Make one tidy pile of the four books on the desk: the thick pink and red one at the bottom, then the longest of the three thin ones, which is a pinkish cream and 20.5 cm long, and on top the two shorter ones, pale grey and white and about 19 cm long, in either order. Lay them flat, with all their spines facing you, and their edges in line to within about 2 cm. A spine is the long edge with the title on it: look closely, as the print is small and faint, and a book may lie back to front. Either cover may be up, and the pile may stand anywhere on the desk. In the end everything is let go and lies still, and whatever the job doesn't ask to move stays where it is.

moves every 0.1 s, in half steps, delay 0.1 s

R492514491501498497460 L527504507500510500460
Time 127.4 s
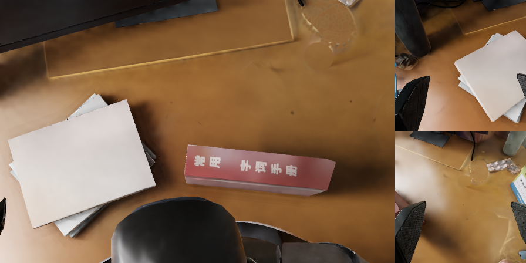C581 R578673288452559564582506557082e579661222 L424693262517557581598499480082e436691200

R483528480501494497460 L552508513500520500460
R472546468500488493460 L585512522498538501460
R466554462501482490460 L603516525498550504460
R465558460503478486463e479514452 L610516525498562504461e477486512
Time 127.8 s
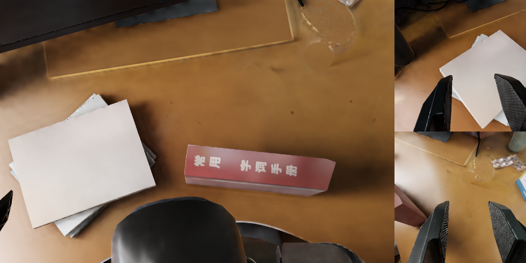C581 R575680283450560563580504560021e577664217 L436695265531557576593498463024e435691202

R463556461503476486480e479508457 L609516526498566504476e469478518
R462552464505476488500 L605514524498568501495
R462546467506476490500 L598516523499566498500
R466548467505478488500 L594516521498566501500
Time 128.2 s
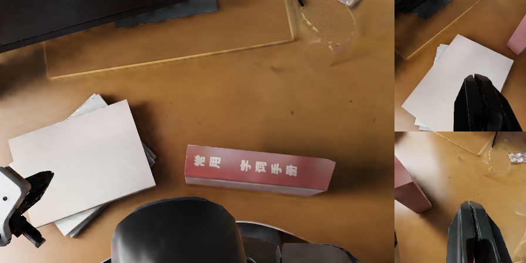C581 R569689276448562558572496569000e573668210 L453697270557559558571500430000e430689208

R466548467505476488500 L594518521497564502500
R460552468505476488500e479504473 L599522518497564502500
R454554469505476488500e480498475 L602526516497564502500e476480596
R444554475505476488500 L607534508497562502500e491490598
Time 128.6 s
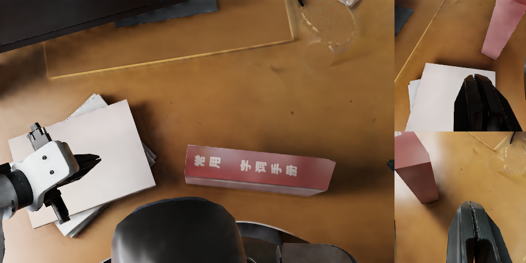C581 R564698271445565553562489577000e569671206 L469699275573559533539503408000e425688223

R436552482506478490500 L610542502494558501500
R440544489503484493500 L596546497494542501500
R446534495501488497500 L575546493495526503500
R466518497500494500500 L540530493498512504500
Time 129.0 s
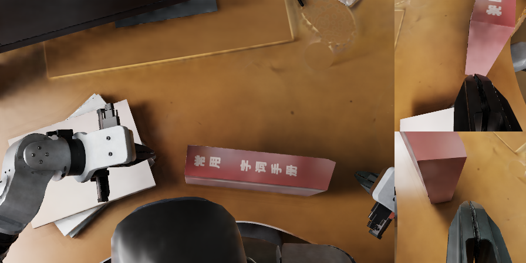C581 R554706269444566550554484582000e567672203 L487706276580560509512500401000e426688236

R480508498 L518512499
R492504498
R493502497 L501496506
R493502497 L501494506
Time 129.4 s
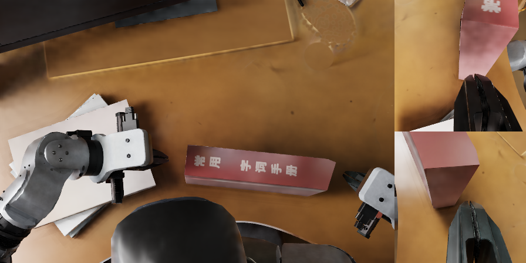C581 R553707269444566550554484583000e566673203 L489708275579561507510498400000e428690239

R493500497 L501494506
R496500498 L500494504
L501496502
hold
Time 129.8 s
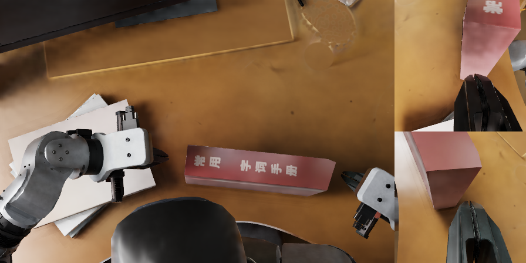C581 R552707269443566549553484583000e566673203 L489708276579561508510500400000e428689239

hold
hold
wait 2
R488506495 L516502495
R478512490 L533506490
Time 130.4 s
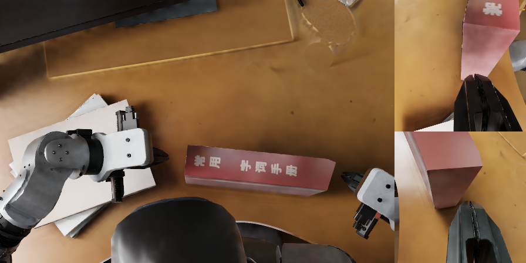C581 R552707269443566549554484583000e566673202 L489707276579561509510501401000e428690240

R471510494 L538508486
R471506498 L531508489
R463494501502492503500 L528500481496506498500
R458486499505484509500 L532490472497514490500
